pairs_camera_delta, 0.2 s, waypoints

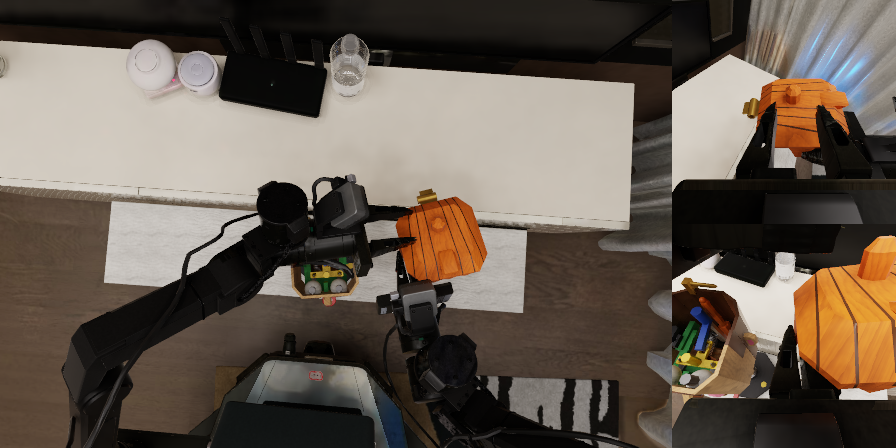R 101 53 623, -17 -90 39, 98 -19 -1, 3. L 99 4 569, 98 -13 13, 17 90 -40, 37. Camera 870, -1 -5 -100

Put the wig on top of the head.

R: position x=+0 y=+0 z=+0 rotation rx=+0.1 ry=-0.1 rz=+0.0 grip=-3 | L: position x=+2 y=+1 z=+0 rotation rx=+0.3 ry=+0.0 rz=+0.2 grip=-1
